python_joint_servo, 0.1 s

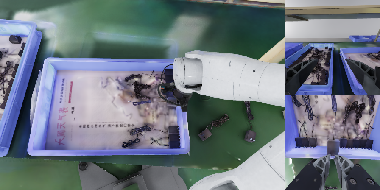R joints -117 44 93 -119 63 36 38, 318 -324 144, -2 -7 -100, 94 -33 0, 15. L joints 104 -70 -149 -118 -11 38 -73, 360 410 262, 90 -35 -25, -36 -93 -2, 79. Camera 145 -59 868, 31 -17 -93, -35 -93 5
right.servo_j([-2.041, 0.760, 1.623, -2.072, 1.091, 0.633, 0.659])
right.gripper.move(0.015)
left.servo_j([1.813, -1.227, -2.598, -2.061, -0.187, 0.659, -1.279])
left.gripper.move(0.079)

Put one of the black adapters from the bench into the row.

right.servo_j([-2.237, 0.812, 1.713, -2.007, 1.099, 0.665, 0.580])
right.gripper.move(0.008)
